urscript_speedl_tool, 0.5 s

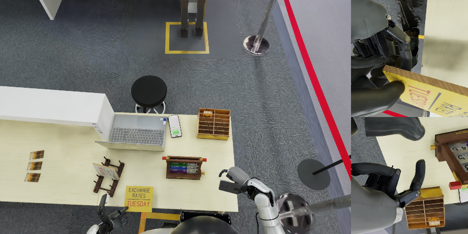R 219 1137 262, -67 74 -1, 5 6 100, 32, tips 69 92 120, 67 123 143, 46 91 76, 21 106 83, 1 113 79. L -262 1309 157, 88 -3 47, 1 -100 -9, 6, tips 58 -116 86, 55 -127 120, 32 -104 59, 13 -114 66, -8 -116 61. Camera 1385, 0 88 47, 100 0 0

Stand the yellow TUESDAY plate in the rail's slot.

speedl(in_tool([0.011, 0.002, 0.008, 0.08, 0.06, 0.06]), a=5) # right
rq_move(164) # right
set_thumb([0.000, 0.000, 0.000]) # right
set_index([0.000, 0.000, 0.000]) # right
set_middle([0.000, 0.000, 0.000]) # right
set_ring([0.000, 0.000, 0.000]) # right
set_little([0.000, 0.000, 0.000]) # right
speedl(in_tool([-0.007, 0.018, 0.044, -0.06, -0.01, 0.15]), a=5) # left
rq_move(255) # left
set_thumb([0.000, 0.000, 0.000]) # left
set_index([0.000, 0.000, 0.000]) # left
set_middle([0.000, 0.000, 0.000]) # left
set_ring([0.000, 0.000, 0.000]) # left
set_little([0.000, 0.000, 0.000]) # left
